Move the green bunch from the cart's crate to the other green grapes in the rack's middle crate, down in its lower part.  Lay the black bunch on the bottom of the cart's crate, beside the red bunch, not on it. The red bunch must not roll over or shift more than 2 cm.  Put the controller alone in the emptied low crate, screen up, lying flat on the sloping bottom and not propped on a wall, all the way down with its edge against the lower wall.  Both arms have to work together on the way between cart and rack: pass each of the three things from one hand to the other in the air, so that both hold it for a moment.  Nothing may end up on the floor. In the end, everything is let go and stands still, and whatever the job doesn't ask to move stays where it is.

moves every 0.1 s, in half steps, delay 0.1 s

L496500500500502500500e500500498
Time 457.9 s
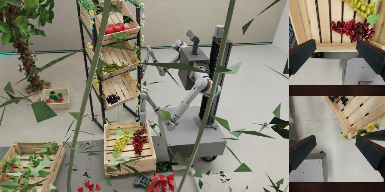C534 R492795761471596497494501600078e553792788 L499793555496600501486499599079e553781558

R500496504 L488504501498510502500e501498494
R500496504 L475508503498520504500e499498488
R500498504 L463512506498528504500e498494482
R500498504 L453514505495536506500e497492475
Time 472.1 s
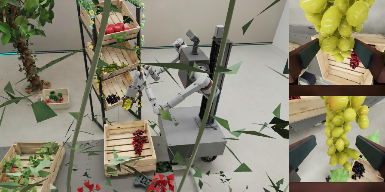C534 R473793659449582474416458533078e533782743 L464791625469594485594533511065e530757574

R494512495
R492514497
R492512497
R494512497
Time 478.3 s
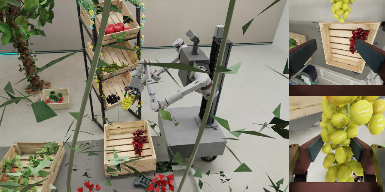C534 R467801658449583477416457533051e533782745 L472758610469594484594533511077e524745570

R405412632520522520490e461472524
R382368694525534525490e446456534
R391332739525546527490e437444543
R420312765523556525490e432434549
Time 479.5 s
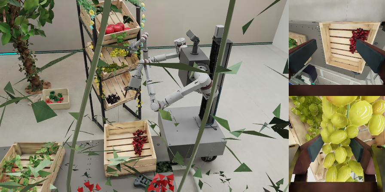C534 R452728768443565550477429566051e508753766 L472758610469594484594533511077e524745570

hold
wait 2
R485506541e510512523
R463514619e525530565
R465518639e530534574
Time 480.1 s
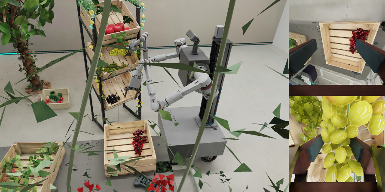C534 R448729779442565549476429566051e509754770 L472758610469594484594533511077e524745570

R488512575e518518540
R498504516
hold
hold
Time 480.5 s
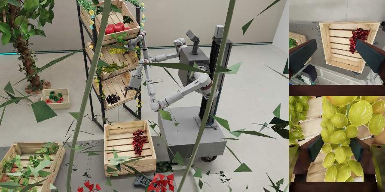C534 R446732789443565549477429567051e515762778 L472758610469594484594533511077e524745570

hold
R495528511e519526508
R484590534e558578521
R486638553e593610532
R497620544e583588529
R504558521e541540515
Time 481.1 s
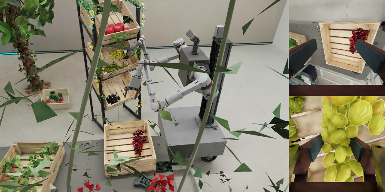C534 R444752796443565549477429567051e523771780 L472758610469594484594533511077e524745570

R503512506
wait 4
R498502500
R498504502
R498504502
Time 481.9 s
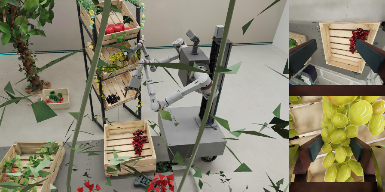C534 R444754797443566549476429567051e527775782 L472758610469594484594533511077e524745570

R498504502
R500504502
R500504504
R498504504
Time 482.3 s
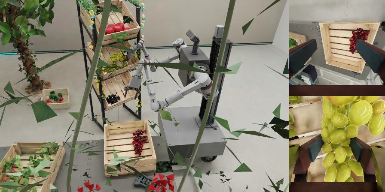C534 R443754797443566549476429567051e527775782 L472758610469594484594533511077e524745570

R498504504
R498504502
R500504502
R500504502500498502490
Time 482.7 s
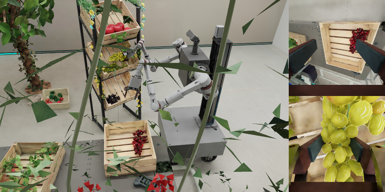C534 R443755798443566549476429567051e528776782 L472758610469594484594533511077e524745570

R498504502
R500504504
R498504502
R498504502
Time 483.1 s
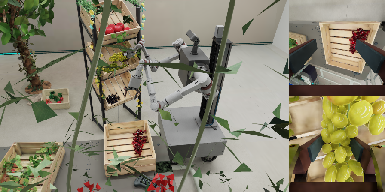C534 R442756798442565549477429567051e529777783 L472758610469594484594533511077e524745570

R500504504
R500504504
R498504502
R498504502
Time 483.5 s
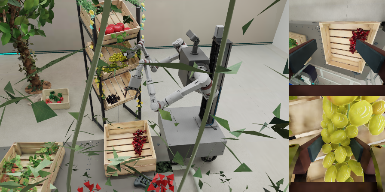C534 R442757799442565549477429567051e530777783 L472758610469594484594533511077e524745570

R498504502
R498504504
R498504504
R500504502
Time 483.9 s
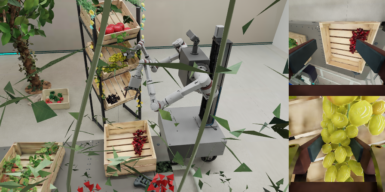C534 R442757799442565549476429567051e530777783 L472758610469594484594533511077e524745570

R500504502
R500500500
R500500500
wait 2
R500500500500500500528
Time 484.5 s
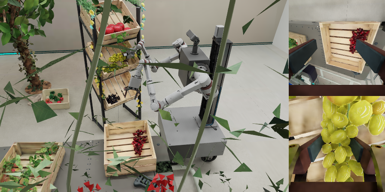C534 R442757799441565549477429566051e530777783 L472758610469594484594533511077e524745570

R500500500500500500528
R500500500500500500525
R500500500500500500508
hold
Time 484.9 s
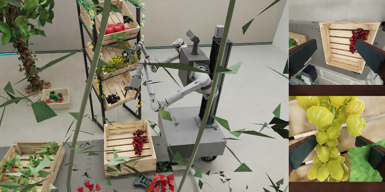C534 R442758800442565549477429567077e530777783 L472758610469594484594533511077e524745570

hold
hold
hold
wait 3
R509480487
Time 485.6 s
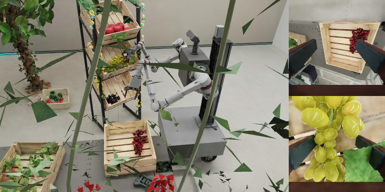C534 R442758800442565549477429567077e529776783 L472758610469594484594533511077e524745570

R519462472
R525438458
R532426449
R533424441
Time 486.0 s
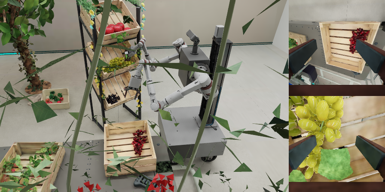C534 R448747792442565549477429567077e523771779 L472758610469594484594533511077e524745570

R535428437
R536432434
R536434432
R521460458e476470461
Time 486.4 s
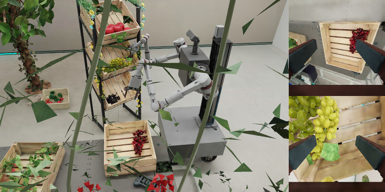C534 R456733779442565549477429567077e514761773 L472758610469594484594533511077e524745570

R504486486e494496477
hold
hold
hold
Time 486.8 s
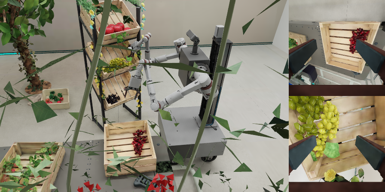C534 R456732776442565549477429567077e514763765 L472758610469594484594533511077e524745570

R497524475500498498500e510518485
R496582409501494494500e534558445
R506644336501490492500e569596403
R529672294501486490500e598610382
R550658302497486492500e603592391
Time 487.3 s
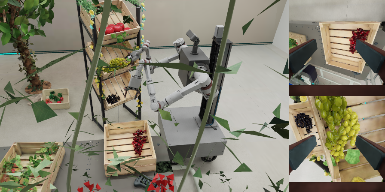C534 R458756748441567546471430565077e523773755 L472758610469594484594533511077e524745570

R545604362497488494500e576558428
R522542444498494496500e534522470
R505508489
hold
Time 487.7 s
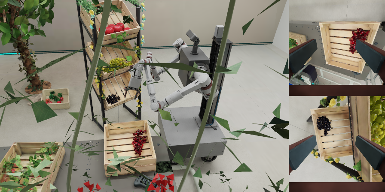C534 R464769731441569542466432565077e534783743 L472758610469594484594533511077e524745570

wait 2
R494506501e502504504
R475520507504498500500e506508515
R452540517508494499500e511516529
R433566527510492497500e515520544
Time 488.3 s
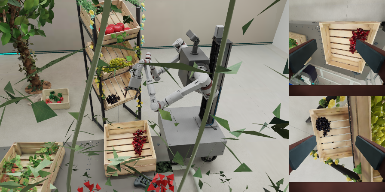C534 R458773732440568542465430562077e535784747 L472758610469594484594533511077e524745570

R420592533510492497500e522524555
R417616539507490495500e527526563
R422640548505490492500e531526570
R431658559501490492500e534524572
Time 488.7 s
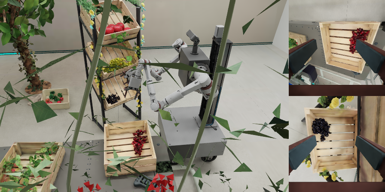C534 R440796739438567540459428556077e540789759 L472758610469594484594533511077e524745570

R444668566499492492500e538522573
R462668574495496491500e537518568
R478660576493498491500e537514564
R492644576493500493500e534510558
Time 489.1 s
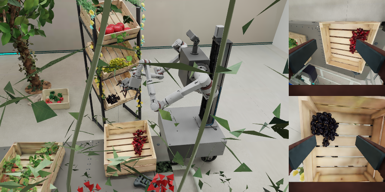C534 R430831752440572534452433557077e548793772 L472758610469594484594533511077e524745570

R500620568492502495500e529506549
R506588555492502495500e522504537
R504550535e514502522
R502518514e505500509
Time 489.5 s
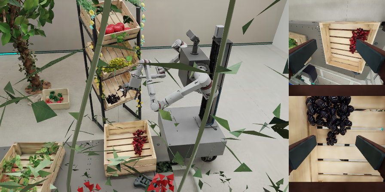C534 R430850764442575531451437560077e552794781 L472758610469594484594533511077e524745570

R500502504
R500500500
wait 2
R491508505
R483516508
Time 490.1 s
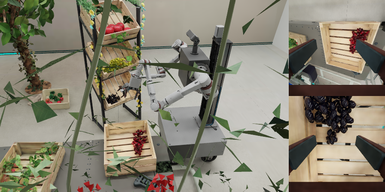C534 R429851764442575531451437560077e552794781 L472758610469594484594533511077e524745570

R481518510
R485512508
R485514506
R483518508
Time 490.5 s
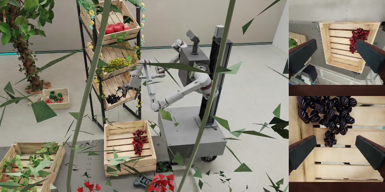C534 R426854766442575531451437560077e550793781 L472758610469594484594533511077e524745570

R483520508
R485518508
R487516507
R487516507
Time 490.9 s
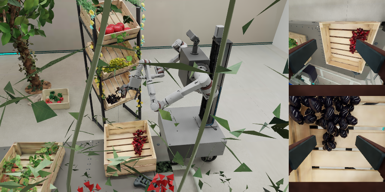C534 R422859768442575531451437560077e548792780 L472758610469594484594533511077e524745570

R489514505
R491512505
R491510505
R491510505
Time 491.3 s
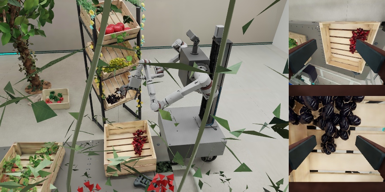C534 R421861769442575531451437560077e547791779 L472758610469594484594533511077e524745570

R492510503
R494510501
R494508503
R494506503
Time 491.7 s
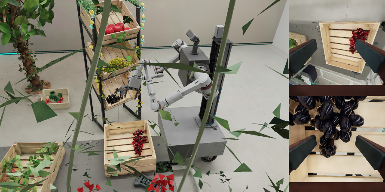C534 R419863770442575531451437560077e546791779 L472758610469594484594533511077e524745570

R496506502
R496506502
R496506502
R496504502
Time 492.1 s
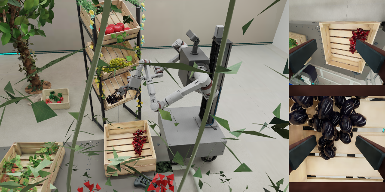C534 R418864770442575531451437560077e545791778 L472758610469594484594533511077e524745570

R498504500
R498504502
R498504502
R496504502
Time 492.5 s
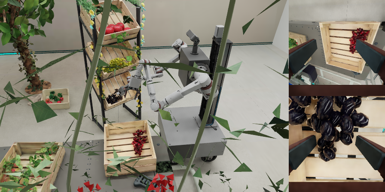C534 R417865771442575531451437560077e544790778 L472758610469594484594533511077e524745570

R496504502
hold
R498502500
R498504500
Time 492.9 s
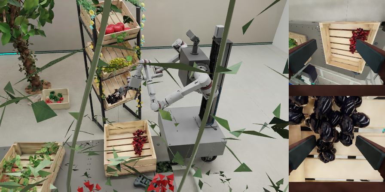C534 R417866771442575531451437560077e544790778 L472758610469594484594533511077e524745570

R498504502
R498504502
R498504502
hold
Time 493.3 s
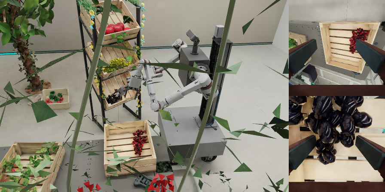C534 R416866771442575531451437560077e544790777 L472758610469594484594533511077e524745570

hold
hold
hold
R498500500500500500460
R500500500500500500460
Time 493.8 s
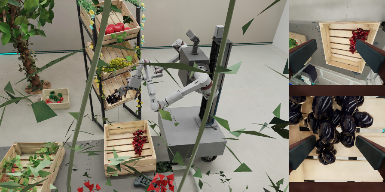C534 R416867771442576531451437560069e543790777 L472758610469594484594533511077e524745570

R500500500500500500460
R500500500500500500460
R500498500500500500460
R500500500500500500460
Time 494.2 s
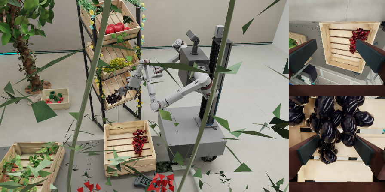C534 R416866771442576531451437561066e543790777 L472758610469594484594533511077e524745570

hold
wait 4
R509480493
R518458484
R525434473
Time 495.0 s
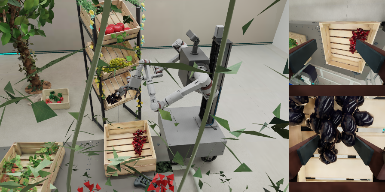C534 R418862770443576532450437560066e545790778 L472758610469594484594533511077e524745570

R532422469
R532416467
R534418466
R538420462494500499490
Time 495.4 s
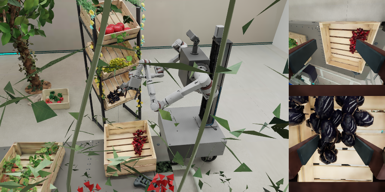C534 R426845762443576531450438560065e548792779 L472758610469594484594533511077e524745570

R541424458490502497490
R545432453483504494490
R550438447477504491490
R552442445473506491490
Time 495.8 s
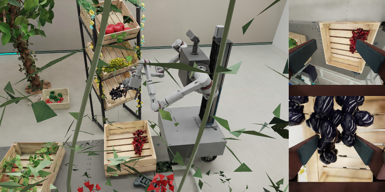C534 R436831753448582523449448568065e548792778 L472758610469594484594533511077e524745570

R553444443471506491490
R553444441471506489490
R553444441471506489490
R528466465482504496490
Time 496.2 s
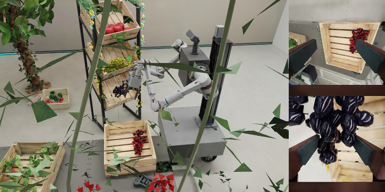C534 R448820741456590507448468580065e548792774 L472758610469594484594533511077e524745570

R505490492
hold
hold
hold
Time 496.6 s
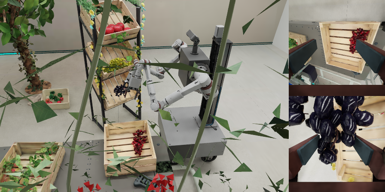C534 R449819740456590505449470581065e548793771 L472758610469594484594533511077e524745570

hold
R501504476492500497490e499502488
R506518410467502490490e503506456
R517524327435506483490e513512417
R532512262410512474490e525512386
R544484225396516462490e533506367
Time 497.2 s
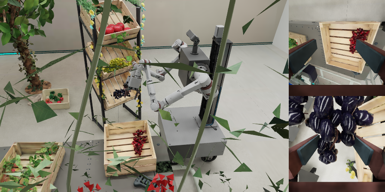C534 R454821699469586459455524586065e552794754 L472758610469594484594533511077e524745570

R553448222388518453490e540498360
R550418248391520450490e545490364
R543408297405518449490e545484382
R530416356426514458490e538482410
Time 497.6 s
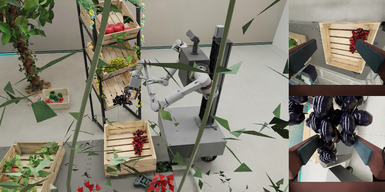C534 R463804651484544412488588546065e559793731 L472758610469594484594533511077e524745570

R515444419455510473490e526488445
R507480471483504490490e510494479
R503496494
hold
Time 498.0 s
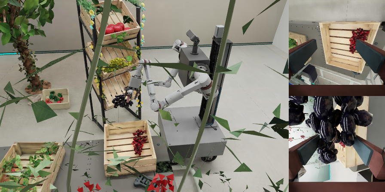C534 R464800644484533407497594534065e562791723 L472758610469594484594533511077e524746570

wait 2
L503506508506498499500e504508502
L508526533523494494500e513530508
L517550562542490487500e528558517
L527566587559482480500e543582527
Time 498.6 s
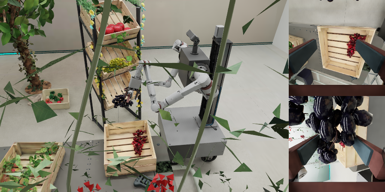C534 R464799644484533407497594534065e562791723 L474764618474596499594526520077e528753572

L535570606573472474500e561600535
L538564613584462465500e580612543
L537550605591452458500e597614549
L529534586592444452500e613612555
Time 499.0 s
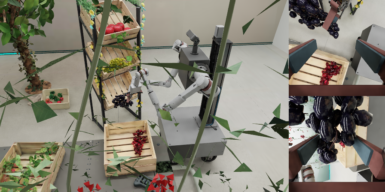C534 R464799644484533407497594534065e562791723 L481776641488585552585482549077e544773580

L516526556590438448500e624600558
L504524521587434443500e634588561
L496530483579434442500e634570559
L493536455570436445500e629554556
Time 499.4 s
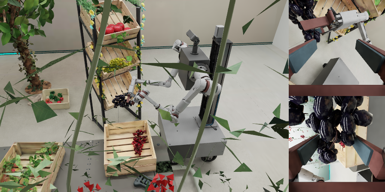C534 R464799644484533407497594534065e562791723 L481780647479543588539421548077e569791592

L495544437560442450500e617538549
L500546432549452457500e596524541
L503542440536464468500e573514532
L502528462518478482500e544506519
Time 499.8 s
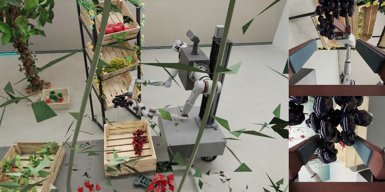C534 R464799644484533407497594534065e562791723 L481790633455520587495402520077e589798600

L502510486507492495500e517502508
hold
hold
hold
